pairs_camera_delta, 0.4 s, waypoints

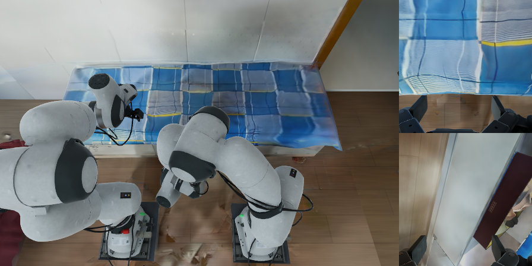R -31 149 1265, 33 -37 87, -32 -91 -27, 89. L -325 -60 1105, 1 31 95, 100 1 -1, 89. Camera 1238, -1 -48 -88

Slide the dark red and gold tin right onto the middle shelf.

R: position x=-1 y=-1 z=-5 rotation rx=-0.4 ry=-0.1 rz=+0.1 | L: position x=+0 y=+0 z=+0 grip=-1
